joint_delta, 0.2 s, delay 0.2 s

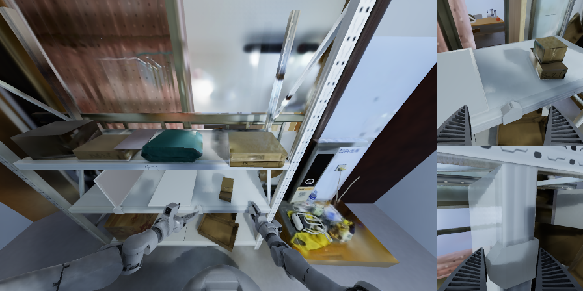R joints -50 -19 -32 -47 122 1 25, 547 -221 -17, 89 14 -44, -45 0 -89, 81. L joints 57 72 52 -115 -55 -7 23, 459 201 134, 76 -30 -58, -37 -93 0, 117. Base. Camera 56 26 838, 84 0 -54, 0 -100 1

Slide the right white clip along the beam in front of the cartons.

R485497500478498510498459 L500500500500500500500502
